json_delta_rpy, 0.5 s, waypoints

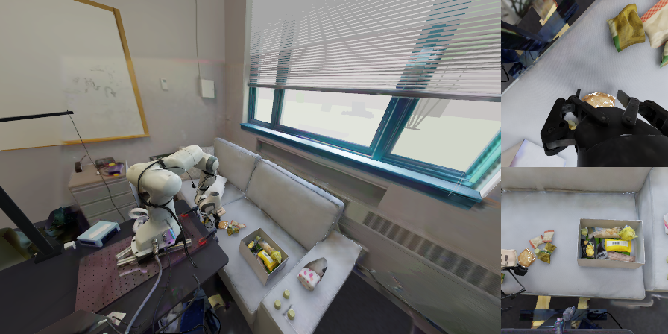R 393 161 16, 4 -2 -100, 65 76 1, 82. Camera -73 -677 1075, 62 64 -45, 74 -67 6

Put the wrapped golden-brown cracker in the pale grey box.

{"arm": {"position": {"x": 6.0, "y": -2.5, "z": -10.4}, "rotation": {"roll": -0.4, "pitch": 0.2, "yaw": -0.5}}}
